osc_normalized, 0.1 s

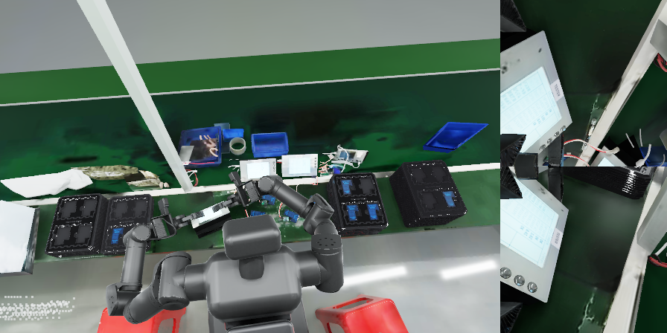R 393 134 45, -4 73 -68, 39 -62 -68, 108. L 362 235 50, 39 -62 -68, 4 -73 68, 108. Camera -118 0 1409, 48 -3 -88, -10 -100 -2

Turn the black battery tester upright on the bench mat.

[0.000, 0.000, 0.000, 0.000, 0.000, 0.000, -0.69, 0.005, 0.002, 0.000, 0.000, -0.003, 0.006, -0.69]
